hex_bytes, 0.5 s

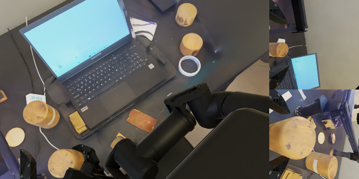R -238 722 -15, -79 56 26, 31 0 95, 108. L -325 498 13, -31 25 92, 94 -2 33, 108. Camera 778, 0 94 33, 100 0 0

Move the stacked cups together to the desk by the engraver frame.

84880C6097FD7FF801000800800800800800800000
